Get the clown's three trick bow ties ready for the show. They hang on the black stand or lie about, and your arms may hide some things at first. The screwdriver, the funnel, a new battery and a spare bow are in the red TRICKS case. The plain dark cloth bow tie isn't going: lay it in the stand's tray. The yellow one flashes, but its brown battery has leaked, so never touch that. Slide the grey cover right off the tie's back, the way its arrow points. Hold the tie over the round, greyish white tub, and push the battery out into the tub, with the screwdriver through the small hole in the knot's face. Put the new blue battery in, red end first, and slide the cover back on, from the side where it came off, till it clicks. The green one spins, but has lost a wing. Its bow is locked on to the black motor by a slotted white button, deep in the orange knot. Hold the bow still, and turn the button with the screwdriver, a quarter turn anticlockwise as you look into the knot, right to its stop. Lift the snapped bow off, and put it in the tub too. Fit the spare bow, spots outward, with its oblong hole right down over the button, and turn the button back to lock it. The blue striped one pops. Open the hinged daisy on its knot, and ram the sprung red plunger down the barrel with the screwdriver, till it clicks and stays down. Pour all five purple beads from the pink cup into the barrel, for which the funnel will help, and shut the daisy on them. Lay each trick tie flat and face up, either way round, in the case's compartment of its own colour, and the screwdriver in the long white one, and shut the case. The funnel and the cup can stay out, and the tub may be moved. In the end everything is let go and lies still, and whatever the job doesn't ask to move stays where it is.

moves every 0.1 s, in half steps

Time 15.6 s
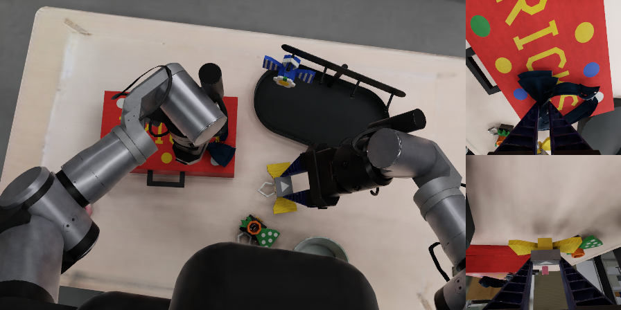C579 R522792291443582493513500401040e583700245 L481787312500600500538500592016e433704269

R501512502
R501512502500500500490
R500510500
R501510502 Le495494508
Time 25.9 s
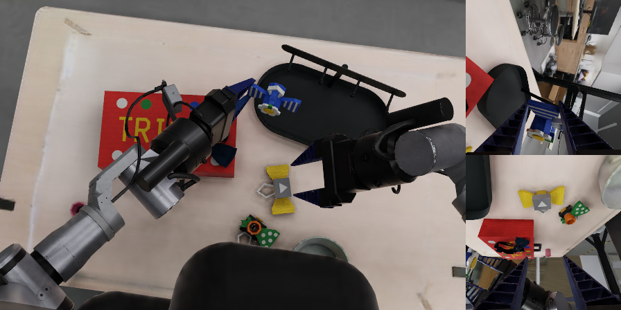C579 R525765291442581496507500400055e598690240 L504768336558541571516410540048e420715242

R499454503e514490492 L474480465482500504490
R496458505503502501500e509494492 L476482461480500505490
R493450504501506502500 L463486450472500508490
R496460505 L469484465480502505490
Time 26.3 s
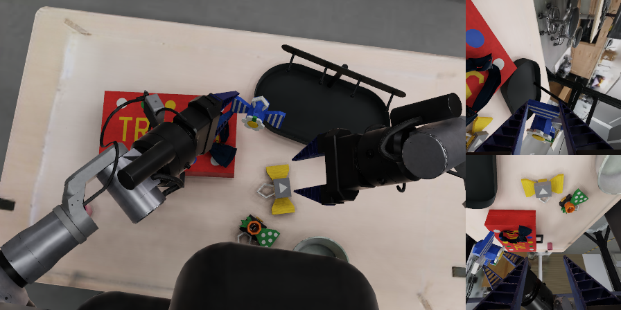C579 R524756292441581498505500400055e601687239 L497766328555555563520419555048e409710241

R490466506500504500495 L473484463480502505490
R482462509500506500495 L462486453470500509490e459474502
R487470510 L472484466480500505490e471482499
R480478513503506501500 L472486466482500504490
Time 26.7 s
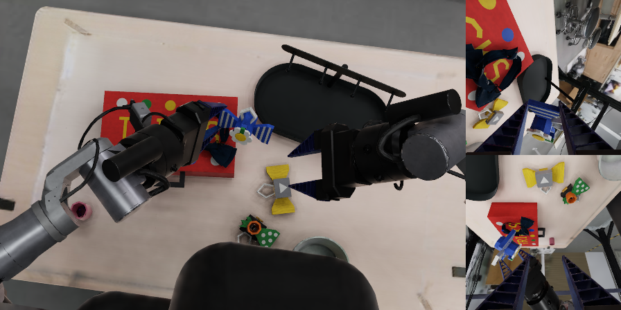C579 R521750293441581499501500400051e602685240 L491764320552568552524430567048e402706242

R469476519501512502500 L456494452470500509490
R475480513503506501500 L468492470481500507490
R469488514503508501500 L472492473483500506490
R455490523500514500500 L460500454470498509490
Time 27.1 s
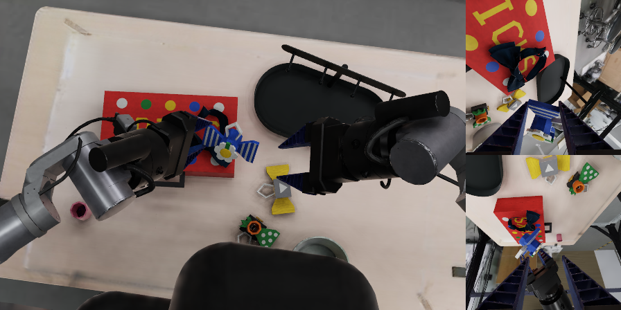C579 R515747296441580504492500400051e600686242 L483764311548579538527445579048e396700245

R440490525501514502500 L449506451467498511490
R440494528501514502500 L454510451469500510490
R458498516501510502500 L466508467481500507490
R464500517503510501500e476520507 L467512469481500507490e493492500
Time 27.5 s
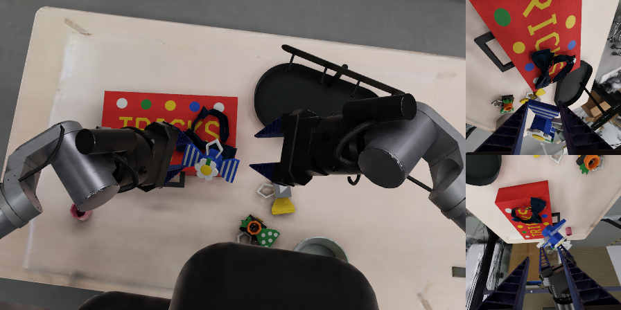C579 R505746301441580511483500401051e595689246 L475766302542588522530464588048e392695247

R457502522501512502500 L459522457472500508490e494494501
R460500515499510503500 L462522465476498507490
R470508516501510502500 L462526469479498508490
R468514517503510501500 L462532460474498507490
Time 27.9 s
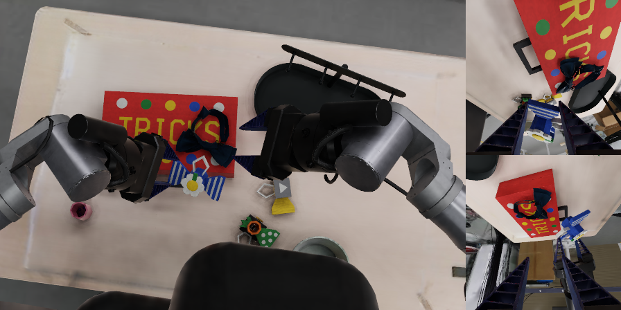C579 R499747304441579515476500403051e591693247 L469770295538592508531479593048e391694247

R471512513500508500500 L462532465476498507490
R478518511500508500500 L462534465477500509490
R480526513500508500500 L461538458473500509490
R481526507500508500500 L464536461475498508490
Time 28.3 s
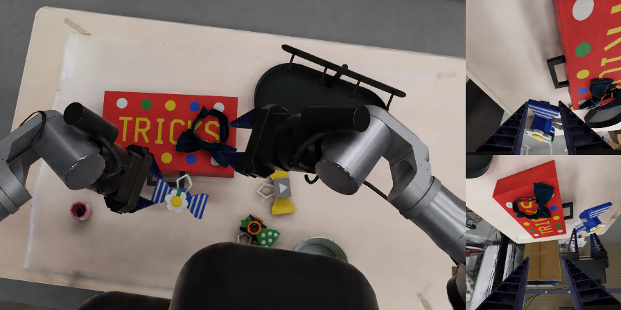C579 R493752307442579519469500405051e586696248 L459778286532594489531500595048e392694249

R488532507500506500500 L465534463476498507490
R491542505501506502500 L462538457474500507490
R495542503e481524484 L465534463476498507490
R497544499500504500500 L470534467479498508490
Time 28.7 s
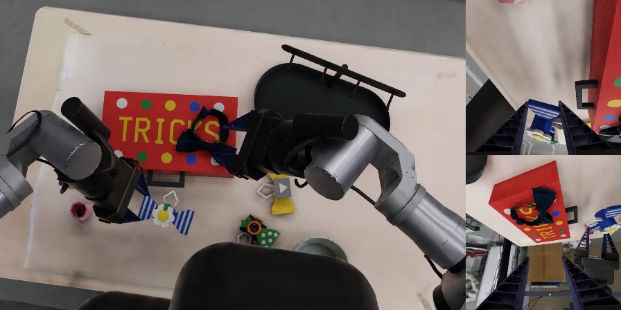C579 R491759308442578521466500406051e582700246 L452786278527593474530518594048e394695251

R499542503500506500500 L474534469481500507490
R503542501 L476532472483498506490
R502528499 L485520483488498503490
R503524501 L493518493
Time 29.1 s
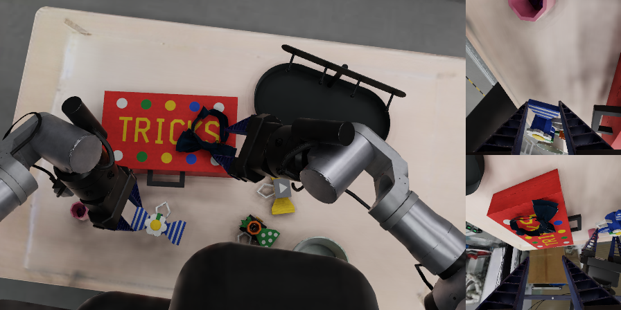C579 R491766308442579523464500407051e580703244 L448791274524590465529528592048e397698252

R498522501500502500500 L498518497
R500524500 L500518496
R500518500500502500500 L499514498
R500514500 L499512498
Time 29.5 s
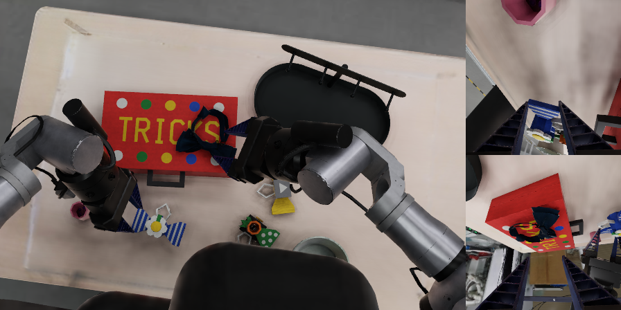C579 R491770308443579523463500407051e579704243 L448794273524590464528529592048e398699252

R500512500 L498510501
R501512502 L500510500
R500512500500502500500 L500510500
R500512500 L499508498
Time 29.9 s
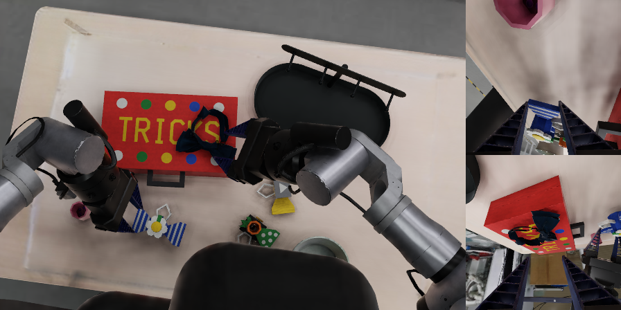C579 R491773308443578523462500407051e578705243 L448796273524590464528529592048e399700252

R500510500 L499506498
hold
hold
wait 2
L499504498498500501490
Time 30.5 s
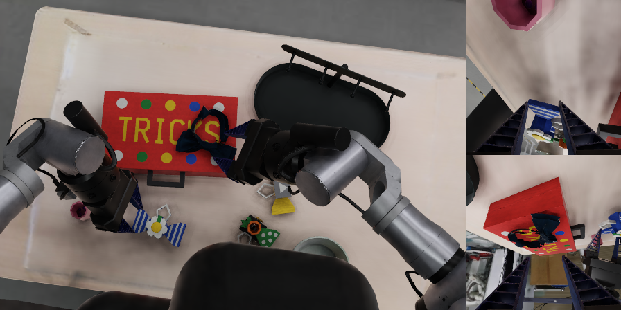C579 R491774308443578524462500408051e578705242 L448797273524590464528529592048e400700252

L499508498498498504490
L501510497
L501508497
L500508500
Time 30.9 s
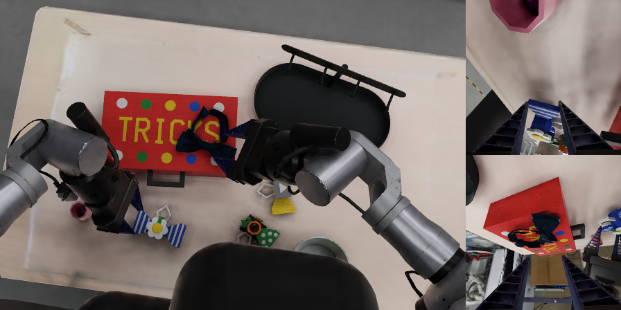C579 R491774308443578524462500408051e578705242 L448799273523590464527530591048e401701252

L500510500499498503490
L500510500
L502508499
L500508500
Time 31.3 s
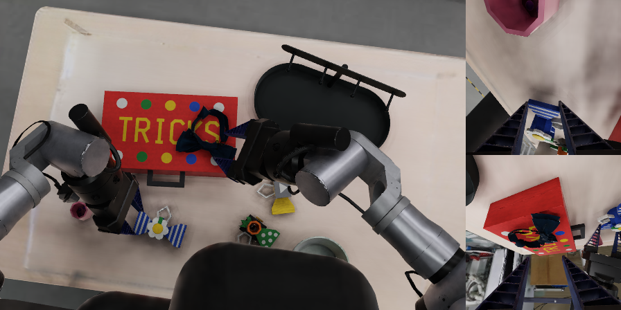C579 R491774308443578524462500407051e578705242 L448801272522590464526531592048e402701253

L501508502
L501508502
L500500500
L500500500
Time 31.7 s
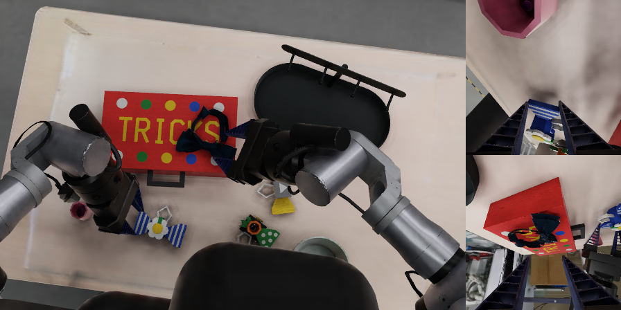C579 R491774308443578524462500407051e578705242 L448802273522590463526531592048e402702253

hold
hold
hold
L497500499500500500514
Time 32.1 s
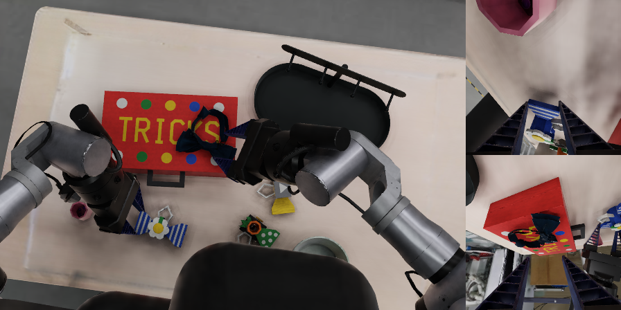C579 R491774308443578524462500407051e578705242 L448802273523590464526530592048e402702253

L497500499500500500514
L498500501498500501512
hold
hold
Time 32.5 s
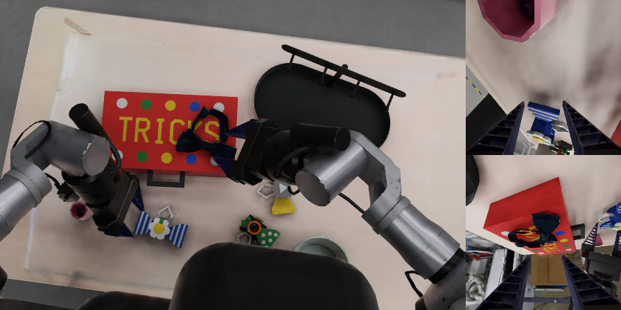C579 R491774308443578524462500407051e578705242 L448802273522590463526531591060e403702253

hold
hold
R496512500498502497500 L501470506502494499536
R489526502497502495500 L500440512503488501536
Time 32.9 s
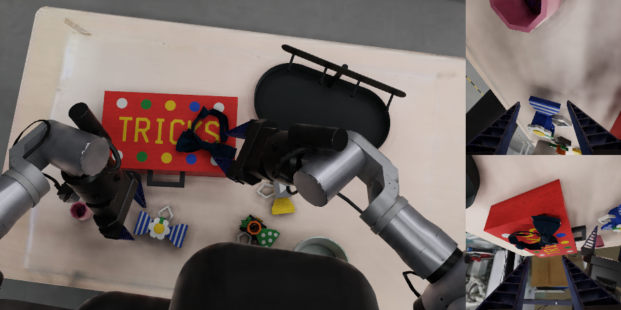C579 R490775308444579523461500408051e576705243 L448798273523590464523531592082e401701252

R485528502497500495500 L496438516504488502523
R487528506499500494495 L505462511504484502506
R484530508500500496495 L508480509504478502500
R483530506499500498493 L508488509505472504500
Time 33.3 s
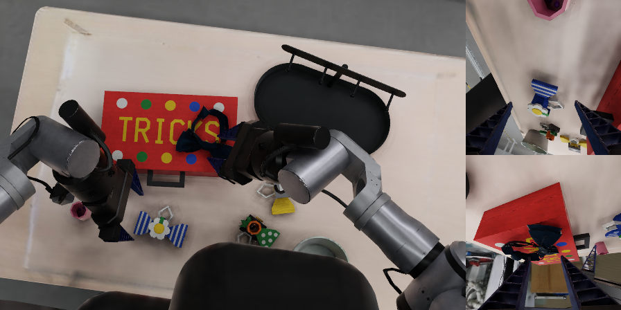C579 R487781309447581523461500408047e571706245 L449791275525591468512530595096e396697250

R484526508499500498495 L508490514505468504500
R484524508 L510490513505468504500
R482524509 L508490514506466506500
R490516504 L510490513508464505500
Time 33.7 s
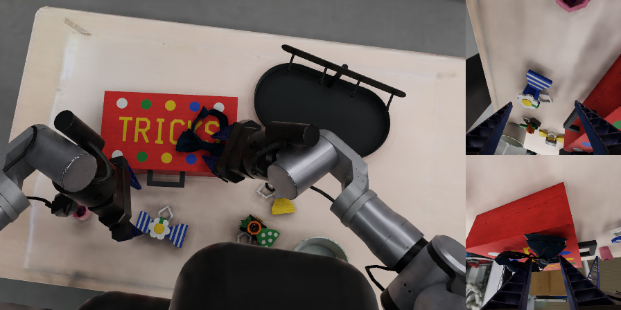C579 R484786310447582522461500408043e566707246 L451789278528593478487527595096e393697245

R497504502 L510490513508464505500
R498498501500500500495 L510490513506464506500
R498498501500500500495 L511488514506464506500e502512466
R498498501501500502490 L515488512507464503500e505516462
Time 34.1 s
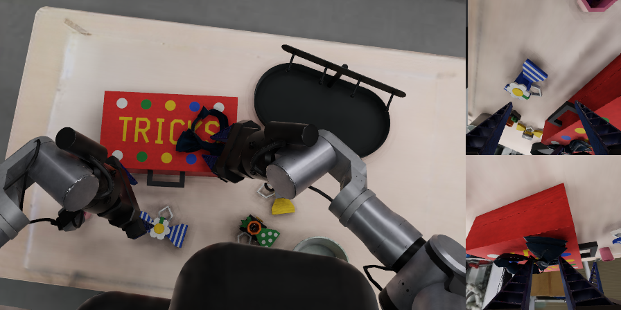C579 R484787310447582522461500408039e565707247 L453788281528596490460521589096e392698239

R498496501501500502490 L516490511507464503500
R500498500498500501490 L513490513506464506500
R500498500498500501490 L515488512505466504500
R500498500500500500490 L513488511507466503500
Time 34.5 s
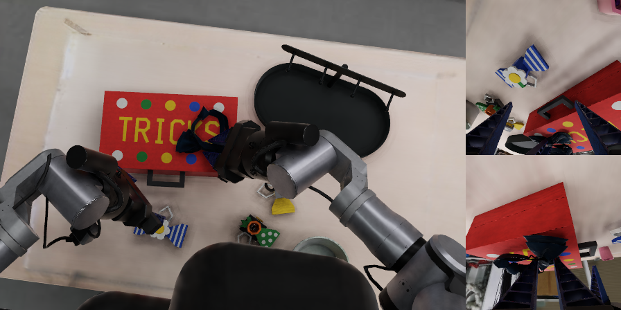C579 R484787310447582522461500408025e565707247 L456786283526597501437516576096e393701233

R498498501500500500490e506492510 L512488512508464505500
R498498501500500500490e506492510 L513488511506464506500
R501498502500498500491 L515488512505464504500
R501498502500500500492 L515490512505464504500e541532468
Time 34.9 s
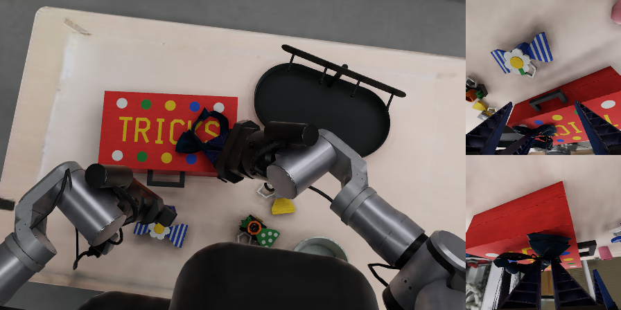C579 R484787310447582522462500408016e566706248 L458784286519597512417509554096e399706227

R501500502500500500492 L512490512506464506500e546532467
R498498501500500500495 L513488511507462503500
R500498500500500500495 L512488512507464503500
R500498500500500500505 L512492509505468504500
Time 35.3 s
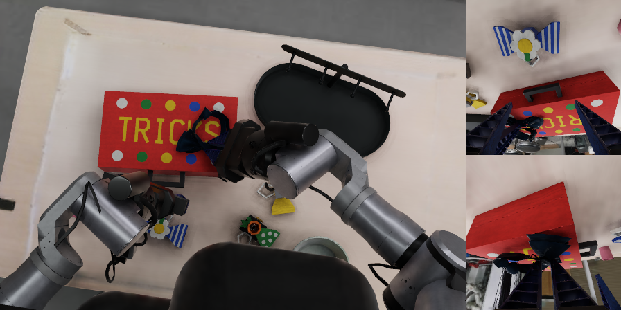C579 R484787310447582522461500408015e566706248 L460782289511597521405504530096e408712222

L511492507503474505500
L510494505502478503500
L510492508504480502500
L507494507504478502500e536512490
